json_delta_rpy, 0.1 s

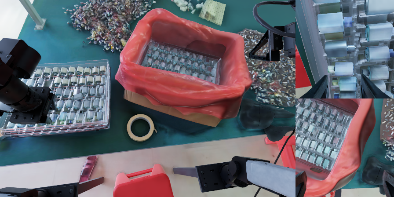R 280 -358 310, 47 -1 -88, -1 -100 1, 98. L 241 269 121, -1 3 -100, 100 -10 -1, 43. Camera 63 0 547, 44 -10 -89, -12 -99 6

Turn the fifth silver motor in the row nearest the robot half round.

{"left": {"position": {"x": -2.4, "y": 0.1, "z": -3.7}, "rotation": {"roll": -0.3, "pitch": 0.2, "yaw": -0.3}}}
